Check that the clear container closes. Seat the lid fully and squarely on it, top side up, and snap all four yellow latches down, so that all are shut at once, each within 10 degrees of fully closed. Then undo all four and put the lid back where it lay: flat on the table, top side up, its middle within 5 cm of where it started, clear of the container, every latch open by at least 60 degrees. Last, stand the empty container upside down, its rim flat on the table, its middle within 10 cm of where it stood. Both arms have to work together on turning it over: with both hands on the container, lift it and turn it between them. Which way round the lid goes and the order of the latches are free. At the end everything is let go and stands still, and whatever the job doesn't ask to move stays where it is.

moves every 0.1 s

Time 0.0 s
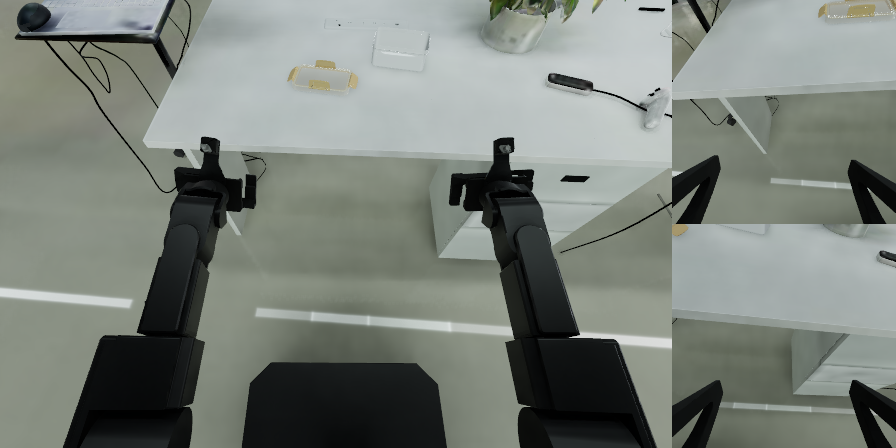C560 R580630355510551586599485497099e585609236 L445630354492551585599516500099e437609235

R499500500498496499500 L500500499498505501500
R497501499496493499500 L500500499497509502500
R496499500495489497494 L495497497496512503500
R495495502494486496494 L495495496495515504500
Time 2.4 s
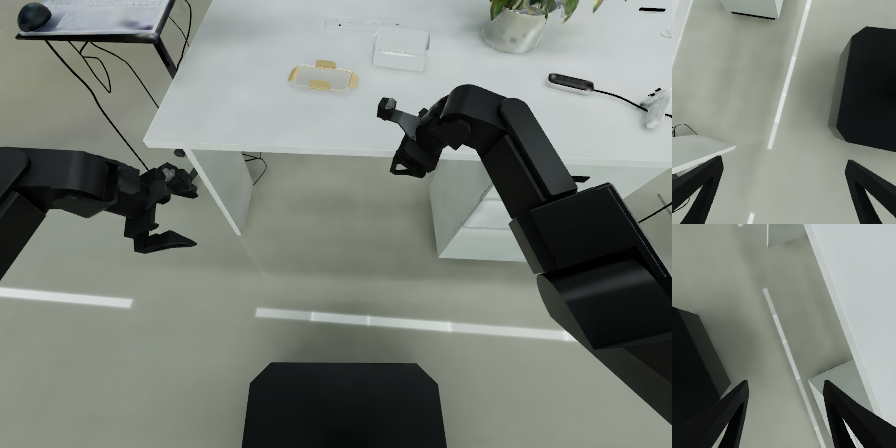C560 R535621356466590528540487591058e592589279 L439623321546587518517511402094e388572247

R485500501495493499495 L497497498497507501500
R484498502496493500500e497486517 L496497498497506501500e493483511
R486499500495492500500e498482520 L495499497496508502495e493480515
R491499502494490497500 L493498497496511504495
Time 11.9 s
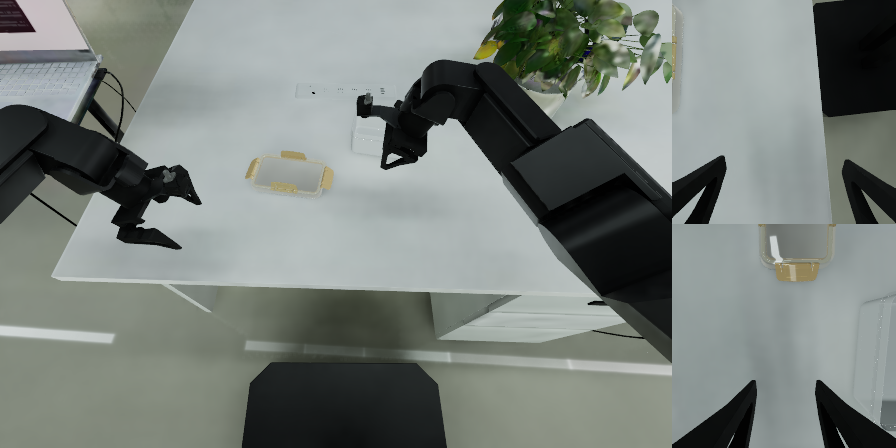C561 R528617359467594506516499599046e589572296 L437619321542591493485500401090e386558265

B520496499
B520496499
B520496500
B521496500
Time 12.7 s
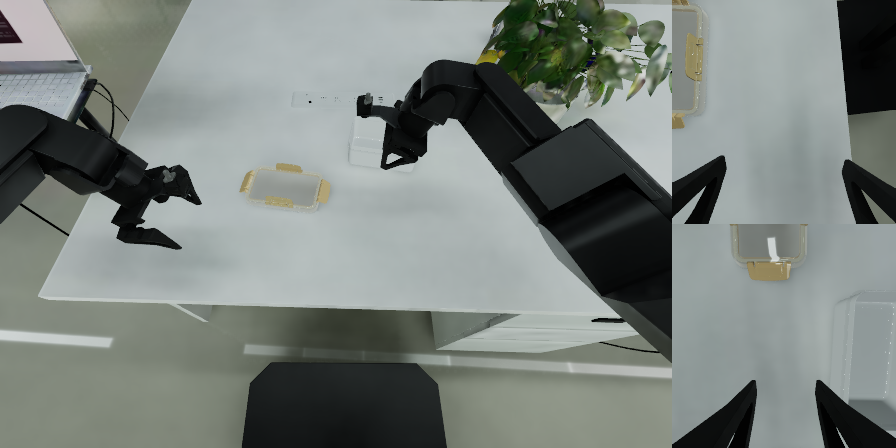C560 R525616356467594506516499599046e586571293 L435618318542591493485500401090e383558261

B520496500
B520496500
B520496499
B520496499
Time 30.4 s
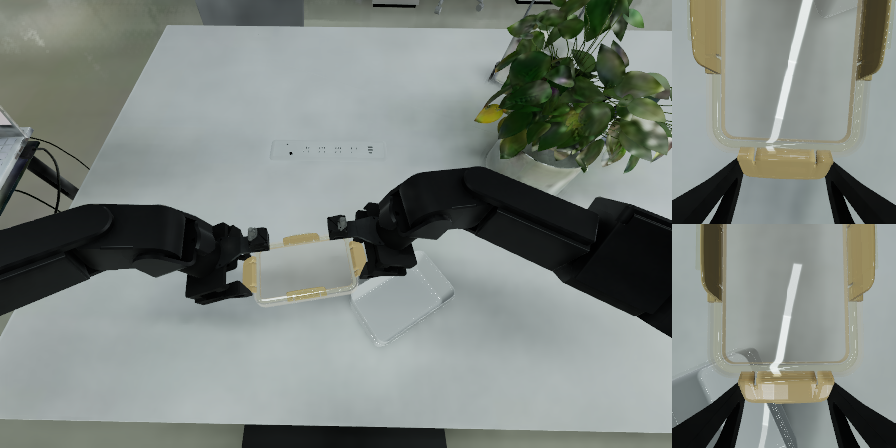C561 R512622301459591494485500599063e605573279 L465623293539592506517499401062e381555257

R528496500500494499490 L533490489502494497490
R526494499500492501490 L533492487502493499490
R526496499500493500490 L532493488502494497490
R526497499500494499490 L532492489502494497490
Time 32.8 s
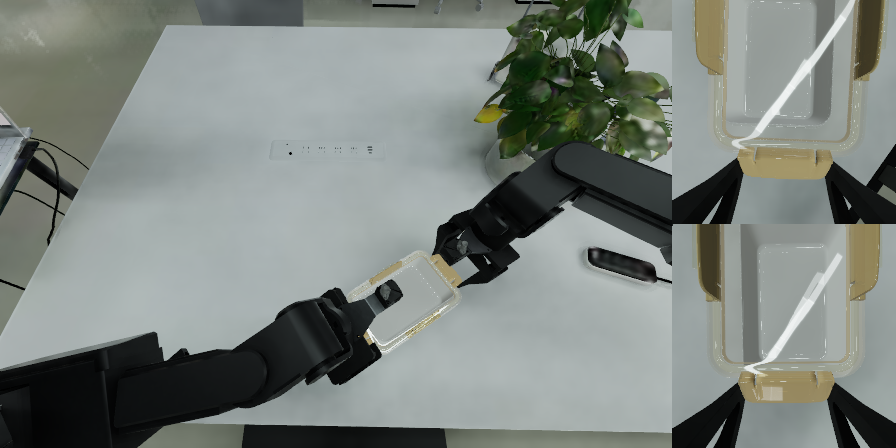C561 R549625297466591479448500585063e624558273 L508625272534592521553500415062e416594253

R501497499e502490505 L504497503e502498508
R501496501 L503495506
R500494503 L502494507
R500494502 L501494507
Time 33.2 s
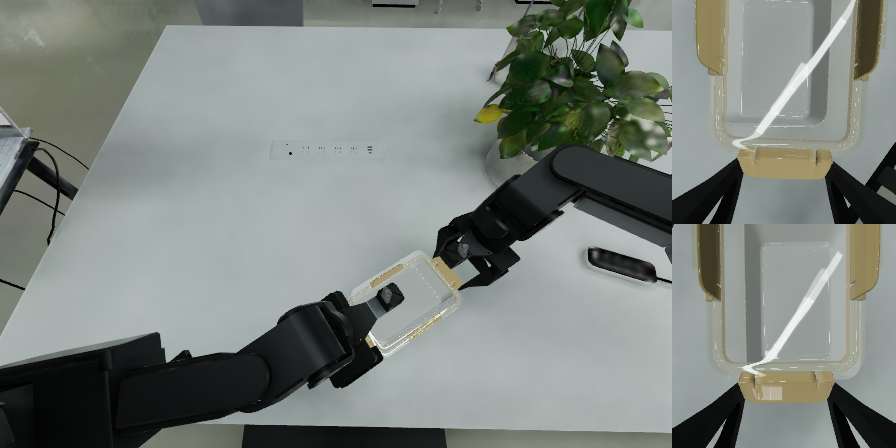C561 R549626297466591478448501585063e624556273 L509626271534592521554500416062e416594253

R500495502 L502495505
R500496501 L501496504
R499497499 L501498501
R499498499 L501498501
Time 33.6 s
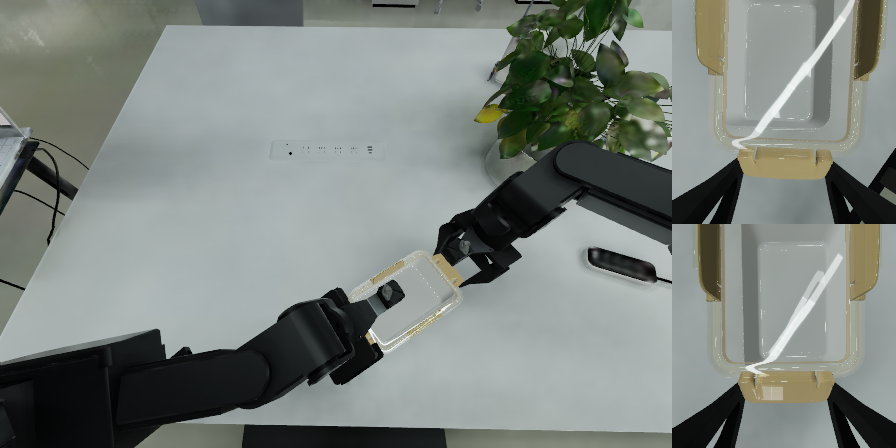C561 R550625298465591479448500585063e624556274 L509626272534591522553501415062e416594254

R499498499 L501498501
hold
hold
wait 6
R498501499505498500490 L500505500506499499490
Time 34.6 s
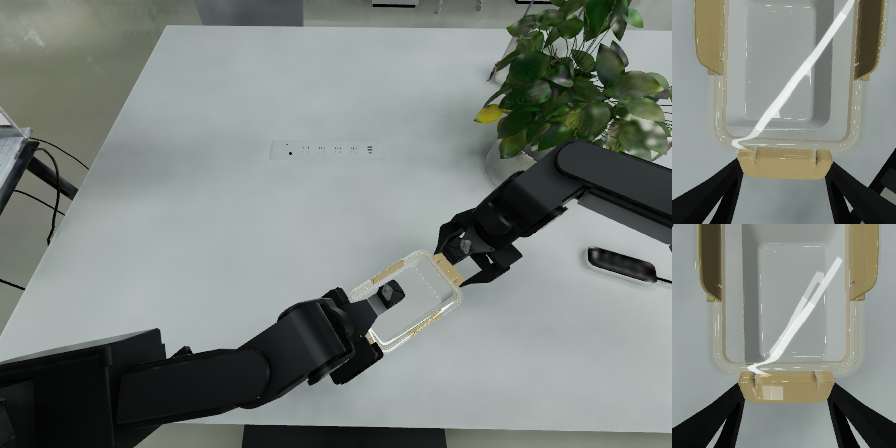C561 R550624298466592480448499585063e625555273 L509625273535591524553502415062e416594254

R497502500511498500490 L500511499511498499490
R495502496510498501490 L497518495509499501490
R496506491505499501490 L494523493504499502490
R495504496503499501490 L493518496
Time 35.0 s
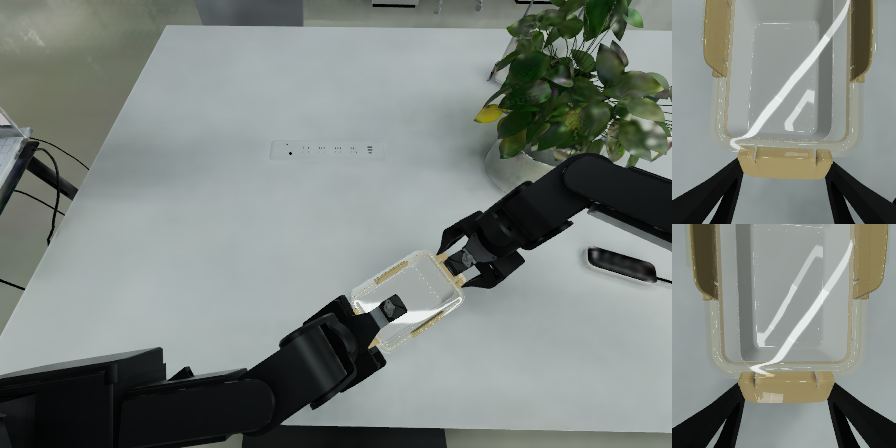C561 R551626298467594490447491584063e626556270 L511628273537586535554511417062e416595251

R495502499 L493513500
R498502503e498498504 L496508504
R498502507e497497506 L497506507
R501501511 L498503512
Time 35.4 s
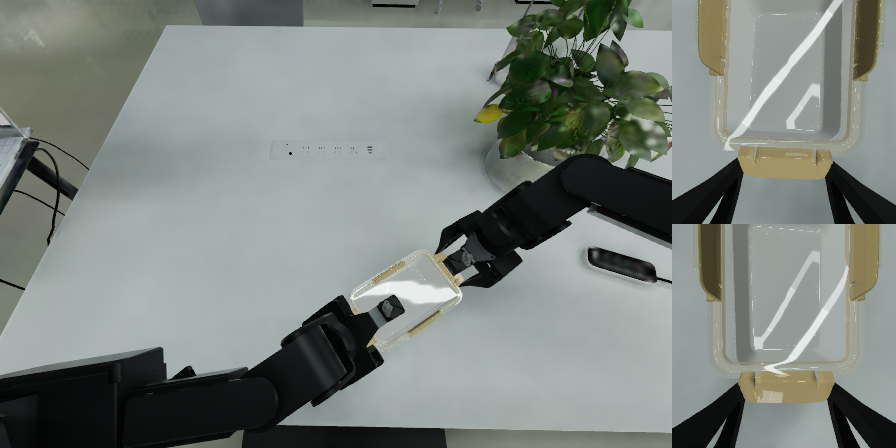C561 R551626299465593490447490584063e626555271 L510630274536586535554512416062e416595251

R502501514 L500502514
R501503512 L500504512
R499503511 L498505511
R497505510499499500490 L497506509497499502490
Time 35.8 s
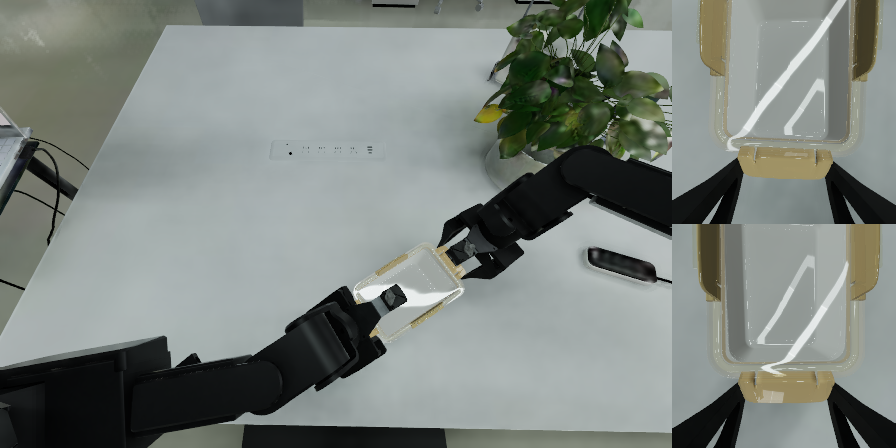C561 R552626302465593489448490585063e626554272 L512630277537586535553511416062e417595253

R497508509496499500490 L496506508495499502490
R497511507495499499490 L496508507494498502490
R495512506495499499490e487499517 L495510505493498503490
R496514505494499500490e487498517 L495513504492498503490
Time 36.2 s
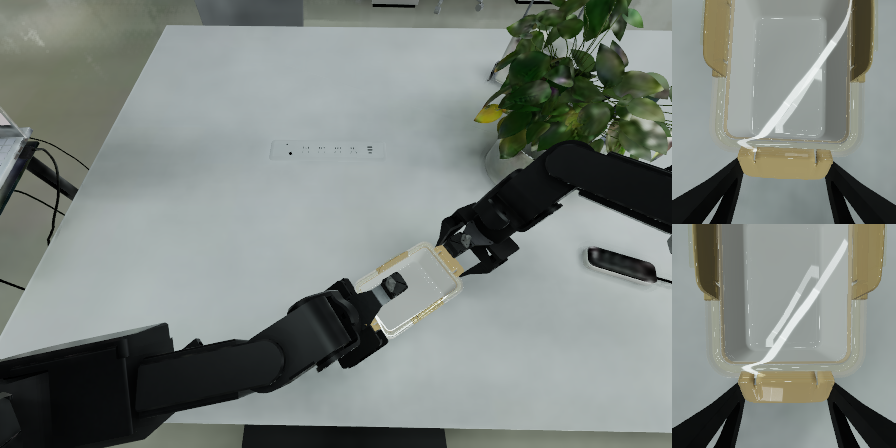C561 R553630304465592482448497585063e623554276 L512629279538588528553504415062e417594256

R496513505494499500490 L494515505492498503490
R494510504497499500490 L493516503494498504490
R493506503 L492517501497498505490
R493503501 L492517499497499504490
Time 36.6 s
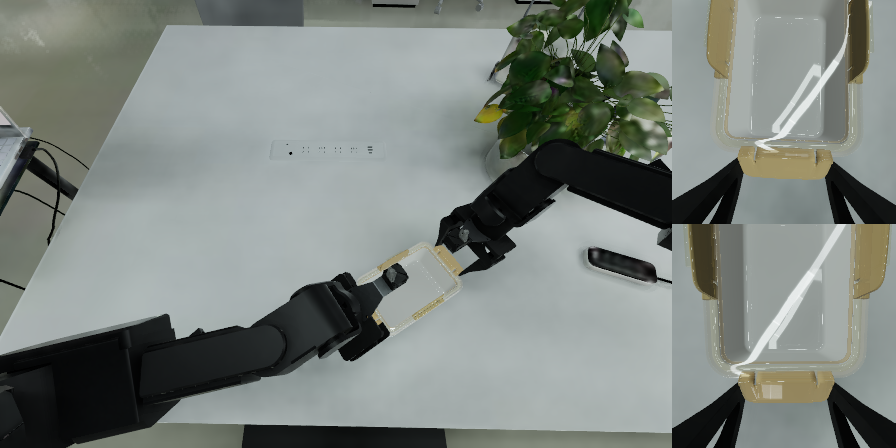C561 R553632305465591478448501585063e621554279 L513629280538589525553500415062e418593257

R493502500e495495508 L491516498497499504490
R493501500501499500527e495495508 L490517498497498505526
R494502497500499500527 L490516498497498505526
R497502498500499500519 L492514496498499504518
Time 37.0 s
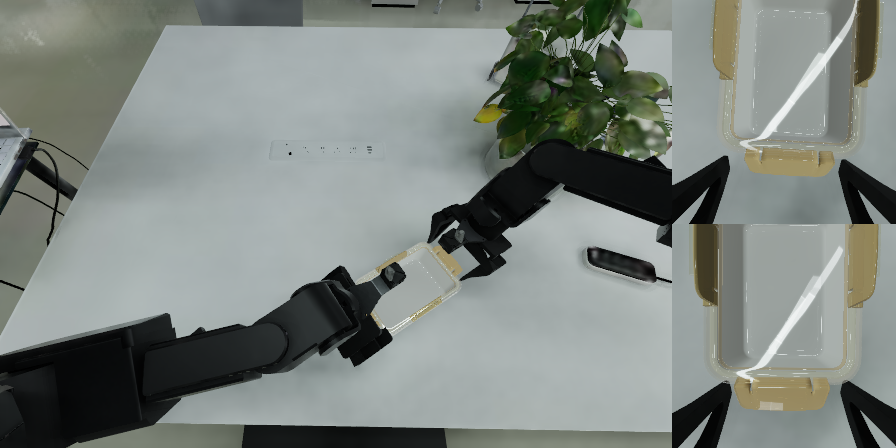C561 R551632305465591478447500585086e620552280 L512631281537590525554501416085e418593257

L494510495498500503500
R502502501 L494509495498499503500
R501502501 L494507497
L496505496
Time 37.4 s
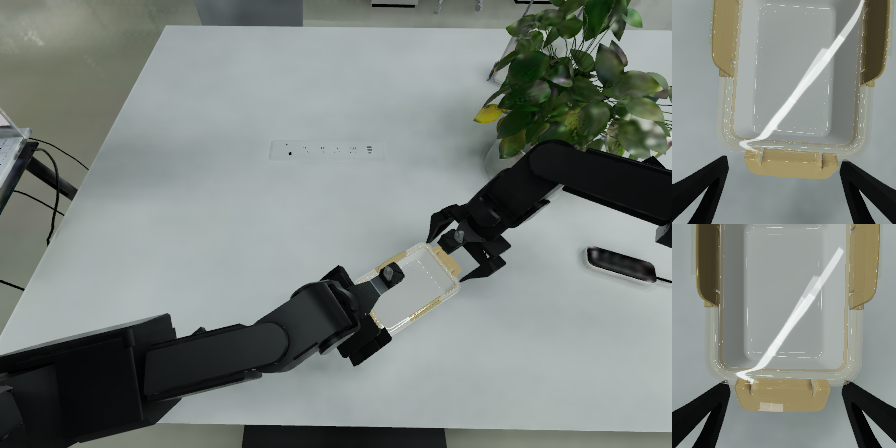C561 R551632305465591477447500585088e620552280 L512632281536590524555501416086e418593257

R503497503499501500500 L495501495499501500500
R505492505499501501500 L495497496500501499500
R507486508499501503500 L492489497502500497500
R510482510499502503500 L492482495502500496500
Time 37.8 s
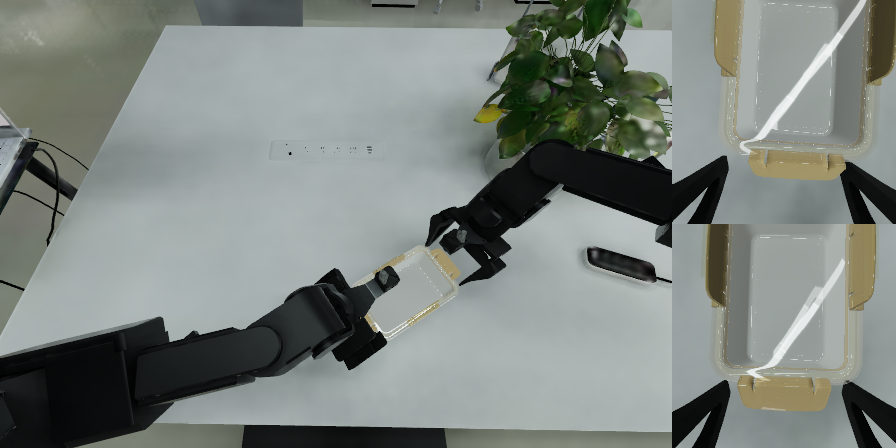C561 R550630303462588473445502584088e620552281 L510631279537590524554501416086e416593256

R510485513 L496485495502501496500
R509491513502502500500e505487501 L500490498
R510495509e505489501 L499496499
R511496508502502498500 L499497500
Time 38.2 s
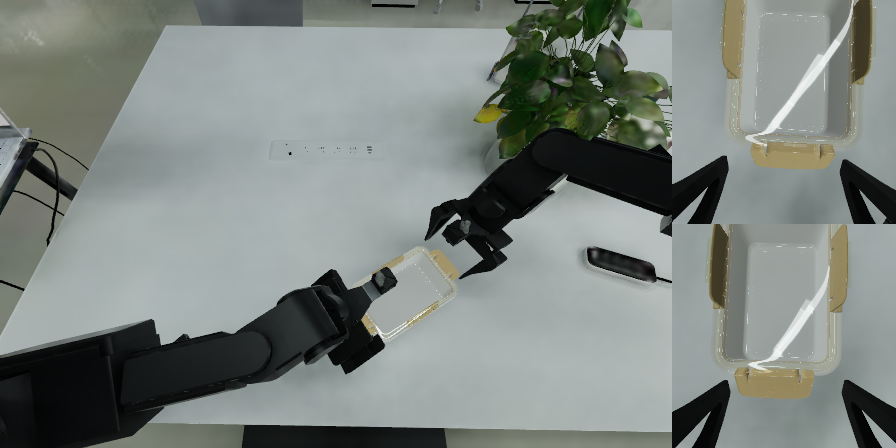C561 R549627305460588473445500583088e620550282 L509629279539589525554500416086e414592255

R511498506501502498500 L499496500
R511498505 L499496500
R508498505 L499497500
R505498504
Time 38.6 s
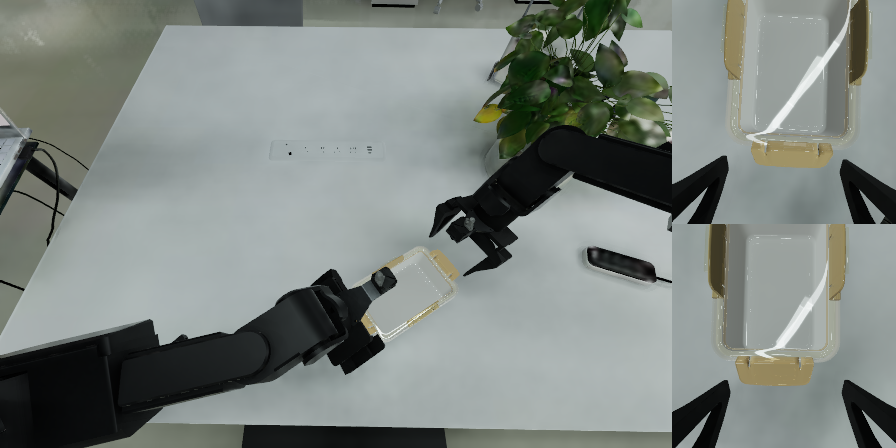C561 R552627306461588474446500584088e621549281 L509628279539588525554500416086e414592255

R502499502
R501500501
hold
hold
hold
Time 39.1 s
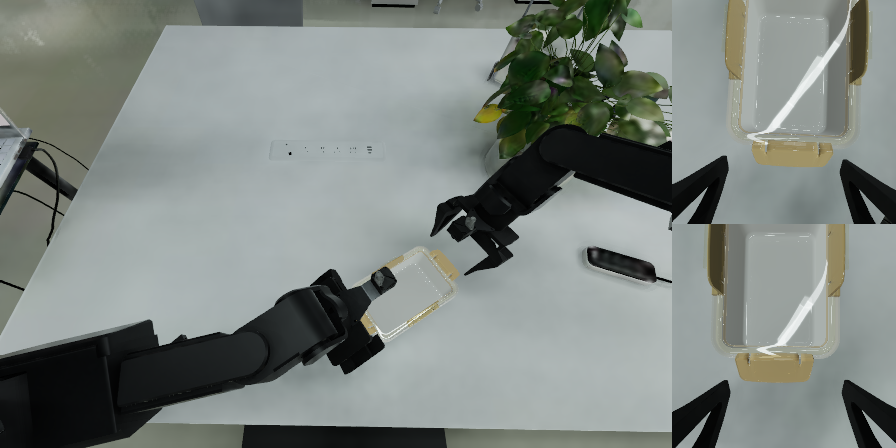C561 R552627306461588475446500584088e621549281 L509628279539588525554500416086e414592255

R504502497499502503460 L497499495501500498460
R507504493497503505460 L494499490503501495460
R509510493496502505460 L495505491503501494460
R503515494495501507478 L498511495504501494478
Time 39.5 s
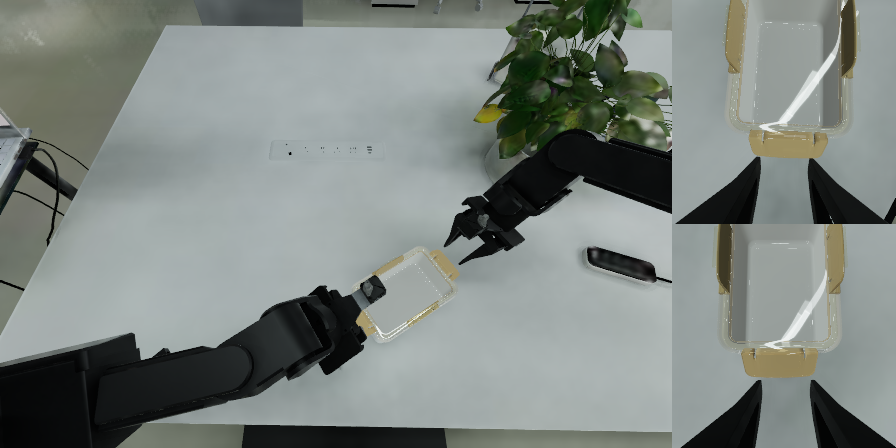C561 R554627306453584473448499586034e623548279 L509628277547583530553500415033e409591251

R498517494496501504494 L501513499502500497493
R497517494 L497518499
R494514492 L501516502
R492513492 L504514503
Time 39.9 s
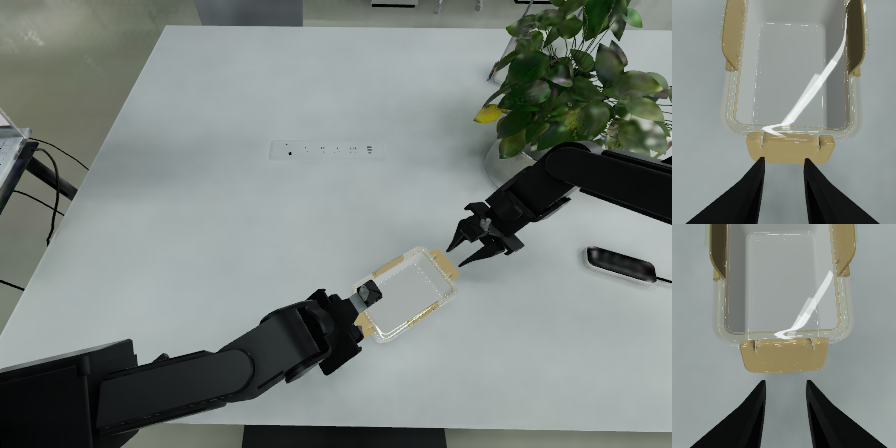C561 R556631306452583473451500587031e623550279 L508632277548582531554501416030e409591250

R487511490 L506512503
R485510489 L509509504
R483507489498498502500 L511507505
R482505489498498502500 L511505505
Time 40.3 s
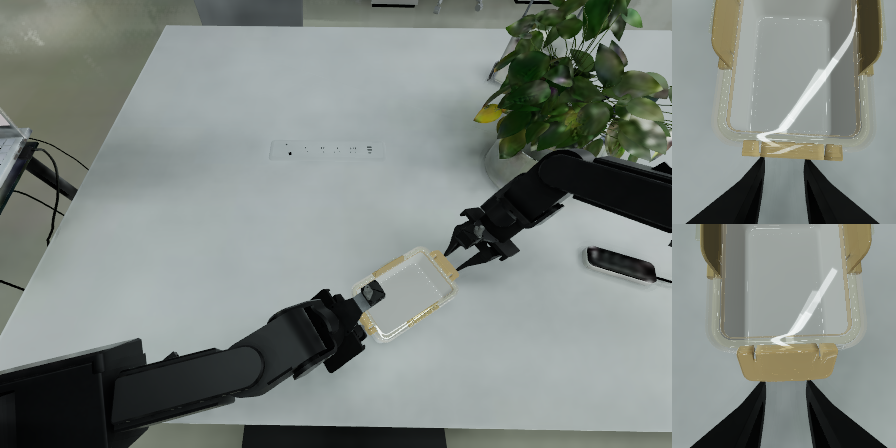C561 R555634305453584473450500587031e622551279 L510634278547583531554501416030e411592250

R482504490498498503500 L509503505
R483503490498498503500 L507502505
R492503495499498502500 L499502501
R500501500499498503500 L492501496
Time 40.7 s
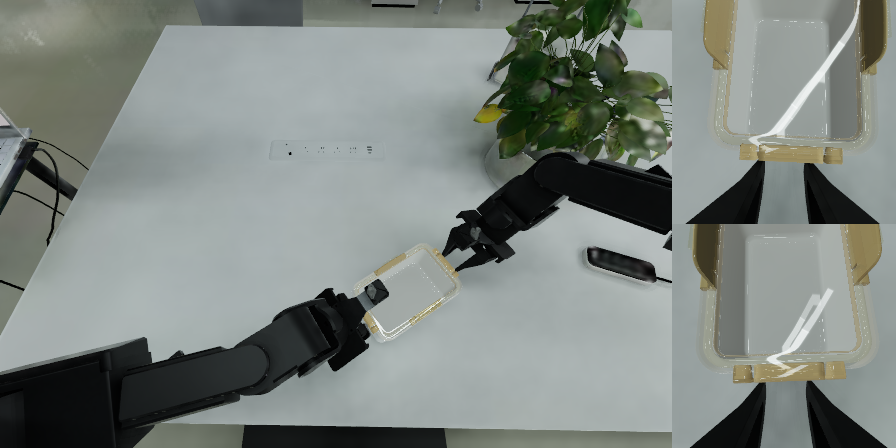C561 R553634303451583471450500586031e622552279 L511635279548582532554501416030e411593250

R507500504 L488499492
R511498507 L485497489
R507486509 L492486489
R505478506 L497477492
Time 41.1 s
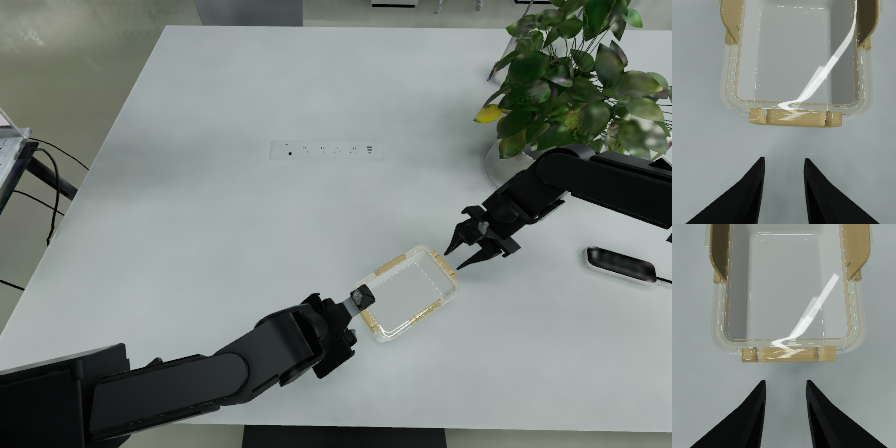C561 R556633305452582470448501586031e622550280 L505632276547583530554501416030e407590248

R498470500 L505468499
R489464497 L510465505e507503506
R487474498502499502500 L510474508502501497500e507503505
R491488500502498502500e501493502 L510485508503500496500
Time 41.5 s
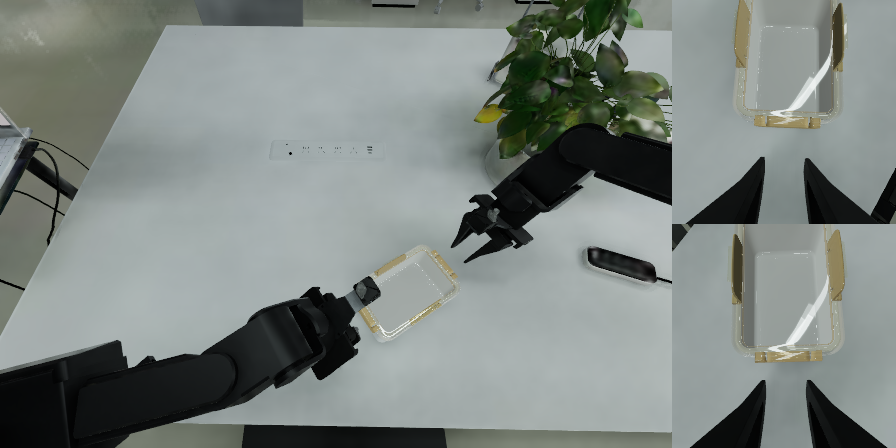C561 R556624305453583471449501586031e625547279 L506624275547583530554500416030e407590249

R496496499e500495502 L504496503
R498497498 L504498502
R497498497 L504498502
R498499497 L504498502
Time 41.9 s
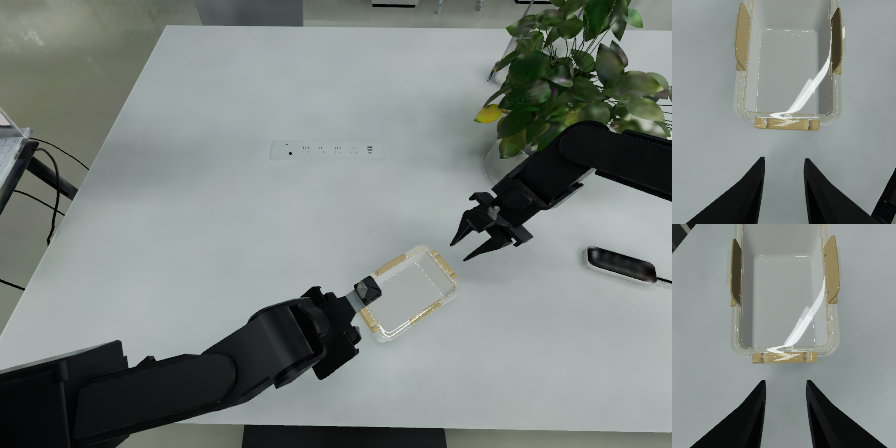C561 R555623305452583471449501586031e625545279 L506623275547583530553500415030e407591249

R498499498 L503498502
R498499498 L502499502
hold
hold
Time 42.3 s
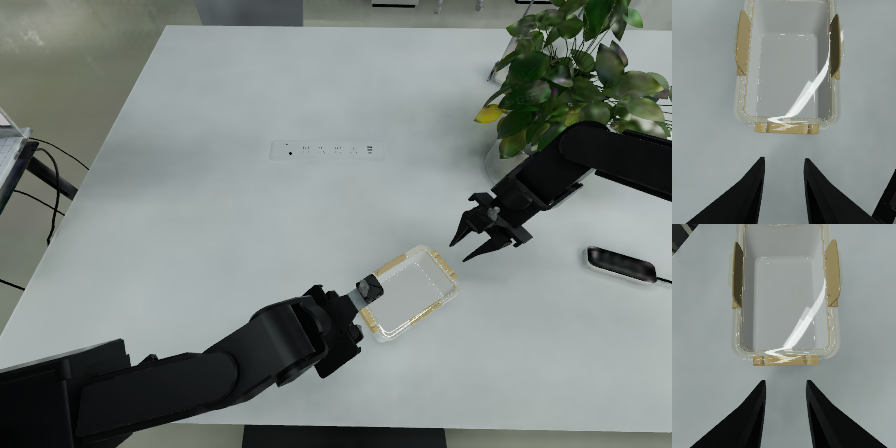C561 R554623305452583471448500586031e625546279 L507623276548582531553501415030e408591249

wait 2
R487502492497500505500 L506503504503500496500
R474504484494500510500 L513505507506500491500
R477506483494499508500 L507510504503500495500
R475507481494499508500 L506514502502500496500
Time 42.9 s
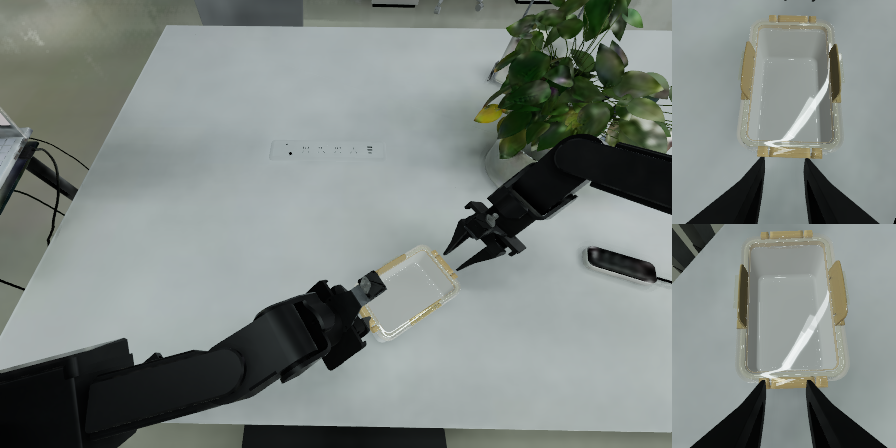C561 R551624301446577467450501586031e625547278 L511622279555575536553502415030e408591249

R465505482494498511500 L511513503503500492500
R469505482494497509500 L507514500501500496500
R470506483495497509505 L506514500501500496500
R467505483494499511505 L511512503504500491500
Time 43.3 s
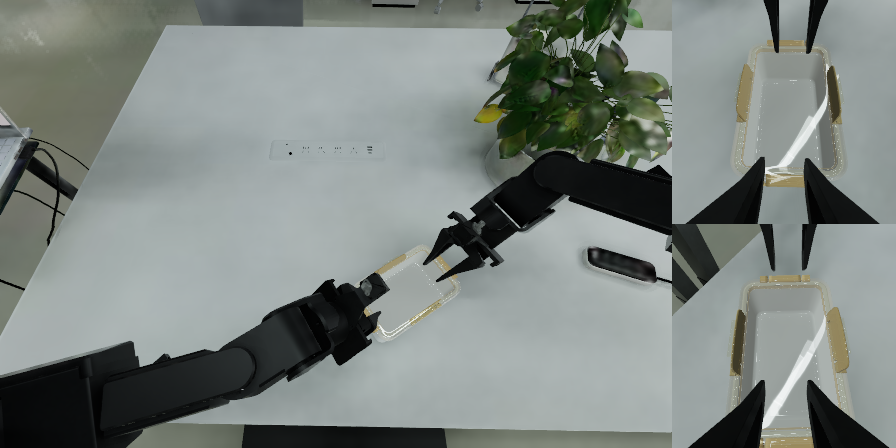C561 R542624296436567462449500586032e622552279 L516624282564566541552502415030e409592248

R474508483495498507500 L507514501502499495500
R474507484496498505506 L501519498499499499500
R474506488498500504506 L502518498500500498500
R477506487497499503514 L500518497
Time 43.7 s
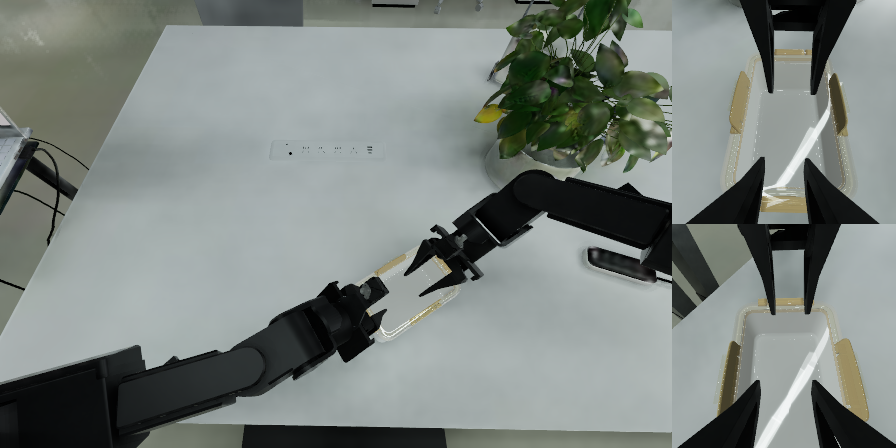C561 R534627291432561460449500586039e619557279 L519627284569558544552502415030e410593247

R481502488498498502511 L498516495
R488500495499499501540 L498510494
R491499496499499502540 L498510495
R492500497499499502538 L498510495
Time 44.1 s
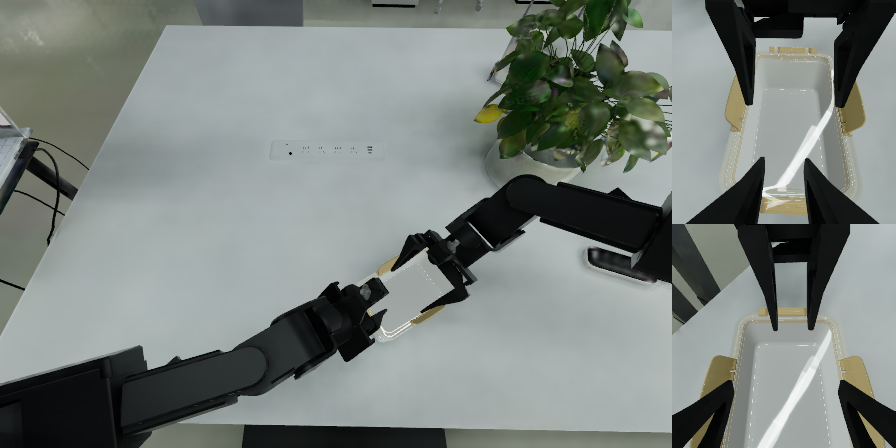C561 R531627289431559458448501586087e617559279 L519628284569557544552502415030e411593247

R492500496499499501519 L497509495
R493501497499499501509 L497509495
R494502497 L497509495
R493501497 L497509495
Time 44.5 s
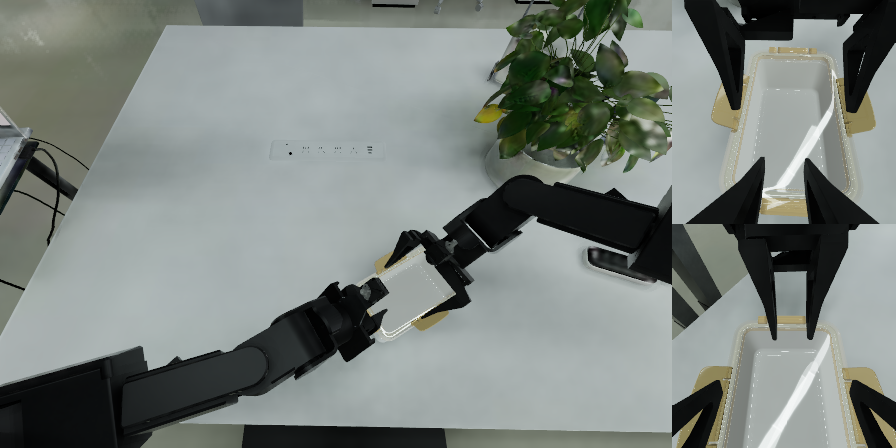C561 R529627288431558457448501585100e617560279 L519628284569557544553502415030e411594247

R497501499 L497508496
L497508497
R500493500 L497505497
R500486501 L498502497
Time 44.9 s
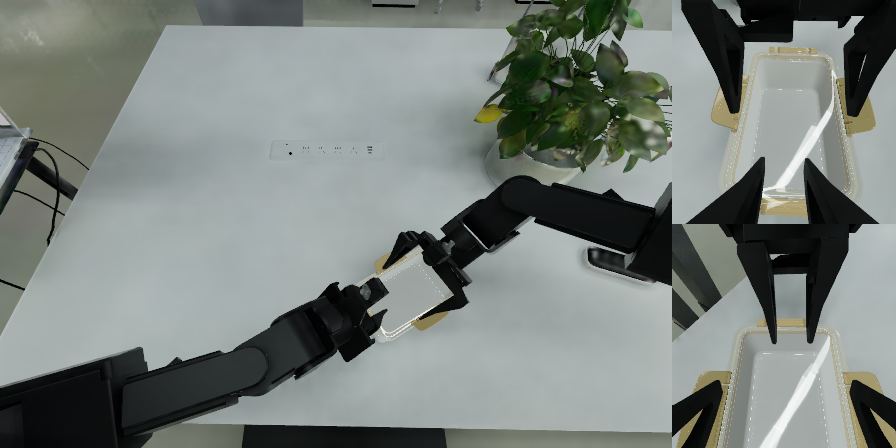C561 R528627288431558457448501585100e617560279 L519628284569557544553502415030e411594246

R502483502501507500461 L498490495498507502500
R503481505502514501461 L497478494498514502500
R510485501501518500460 L494476502501518501500
R514492494499519499465 L495474513504519499500
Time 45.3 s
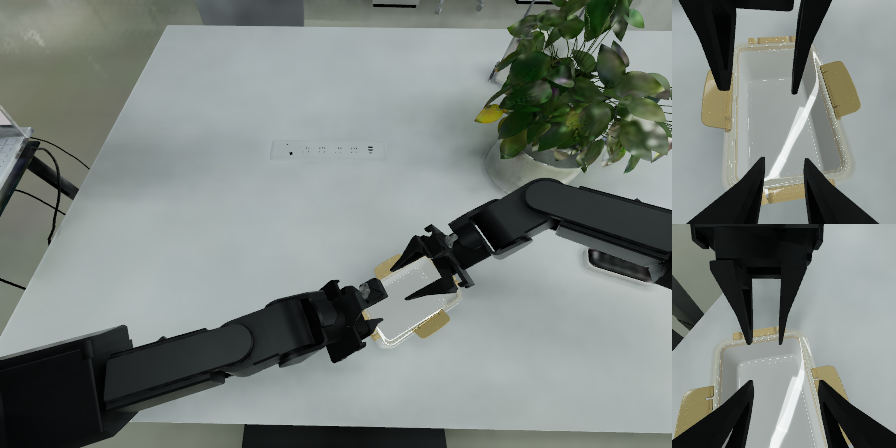C561 R527621290424558470463500593050e621559275 L518627280572563528538498408029e407589252

R511493491500519499481 L499477517504520498500
R508491492500518500495 L498482518504519499500e494477533
R508491491500518501500 L496490520504518501500e497478532
R509493493500519500500 L497490520503518500500
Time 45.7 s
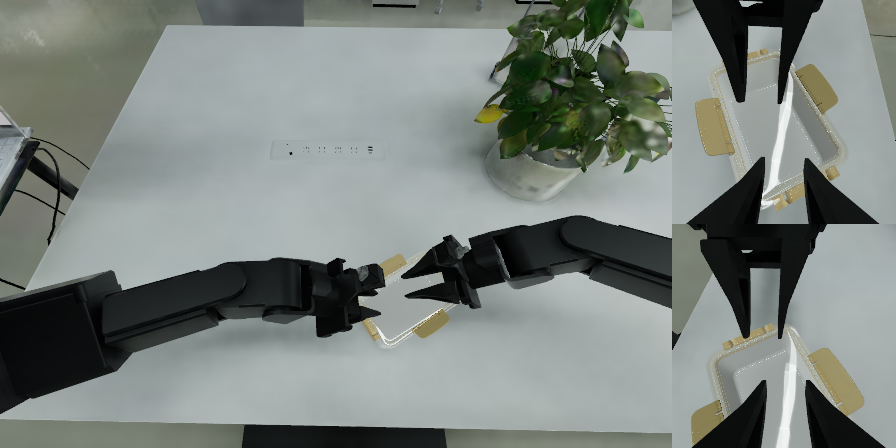C561 R529621288419559496495500600030e630559262 L517623283578563503505499400029e405580266

R508493491499518500500 L499489525504518500500
R507493491500518500500 L501490523503518500500
R507493492500518500500 L504492520502519500500
R507493490499518500500 L509491520502520500500
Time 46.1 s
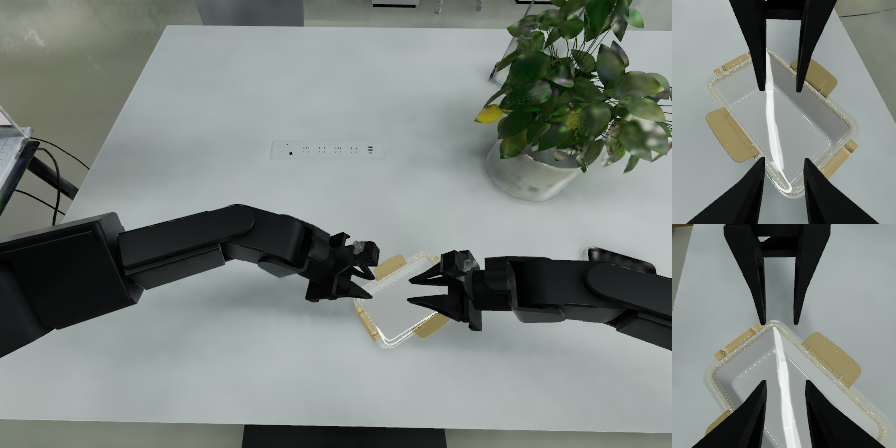C561 R531621287422559519523500597030e634560252 L516622289575564482477500403029e409571279

R507493492500519500500 L510491522503519500500
R506493491500518500500e505506472 L511491522503518500500
R506495490500517500500 L512493519502519500500
R506495494501518500500 L513495519503520500500
